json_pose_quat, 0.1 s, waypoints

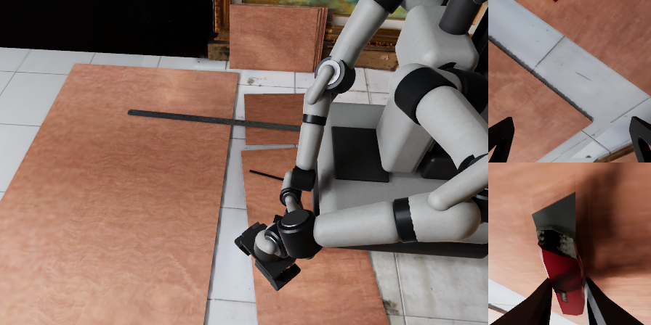R 289 238 23, 20 44 -88, -97 22 -12, 25. L 344 412 294, 5 1 -100, -70 71 -3, 89. Camera 362 754 1110, 5 -61 -79, -100 -8 0
{"right": {"position": [0.289, 0.238, 0.023], "rotation": [0.224, -0.616, 0.747, 0.107], "gripper": 0.025}, "left": {"position": [0.344, 0.412, 0.294], "rotation": [0.024, -0.378, 0.926, -0.005], "gripper": 0.089}}

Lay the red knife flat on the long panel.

{"right": {"position": [0.289, 0.241, 0.021], "rotation": [0.226, -0.616, 0.747, 0.108], "gripper": 0.038}, "left": {"position": [0.344, 0.411, 0.294], "rotation": [0.022, -0.377, 0.926, -0.004]}}
